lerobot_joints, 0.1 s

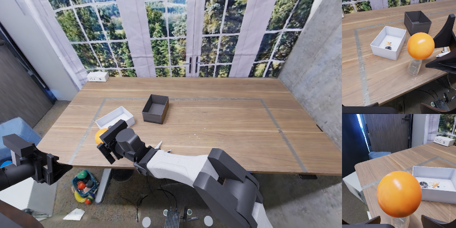R joints 57 130 92 22 0 0, 346 290 97, 52 81 -27, 84 -54 0, 74. L joints 61 91 68 -61 60 82, 248 439 133, 78 -38 -50, -43 -90 2, 73. Camera 17 32 637, 69 2 -72, 2 -100 -1
{"right_j1.pos": 57.4, "right_j2.pos": 130.0, "right_j3.pos": 91.6, "right_j4.pos": 22.4, "right_j5.pos": 0.1, "right_j6.pos": 0.0, "right_grip.pos": 100, "left_j1.pos": 60.9, "left_j2.pos": 90.6, "left_j3.pos": 67.6, "left_j4.pos": -61.4, "left_j5.pos": 59.6, "left_j6.pos": 82.2, "left_grip.pos": 99}

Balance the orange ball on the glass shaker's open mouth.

{"right_j1.pos": 57.4, "right_j2.pos": 122.5, "right_j3.pos": 84.3, "right_j4.pos": 23.1, "right_j5.pos": 0.1, "right_j6.pos": -0.1, "right_grip.pos": 100, "left_j1.pos": 60.9, "left_j2.pos": 90.6, "left_j3.pos": 67.6, "left_j4.pos": -61.4, "left_j5.pos": 59.6, "left_j6.pos": 82.2, "left_grip.pos": 100}
